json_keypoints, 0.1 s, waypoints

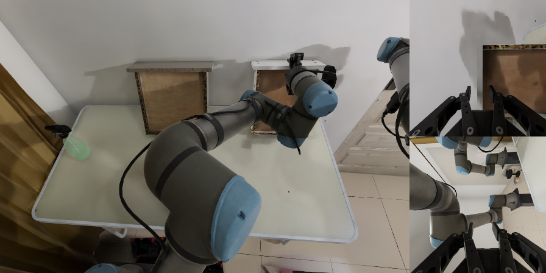R 361 -530 310, -86 50 5, -4 2 -100, 50. L 691 -236 304, 91 -1 -41, -41 0 -91, 50. Camera 5 -1 853, 57 8 -82, 5 -100 -7
{"right": {"points": [464.5, -589.8, 304.0, 362.2, -530.6, 344.6, 359.3, -529.1, 274.5]}, "left": {"points": [581.2, -235.0, 352.8, 676.5, -235.6, 272.0, 705.1, -235.9, 336.1]}}

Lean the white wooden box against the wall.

{"right": {"points": [463.9, -590.3, 304.4, 361.5, -531.0, 344.9, 358.7, -529.6, 274.9]}, "left": {"points": [515.5, -233.1, 378.5, 611.2, -233.9, 298.1, 639.4, -234.8, 362.2]}}
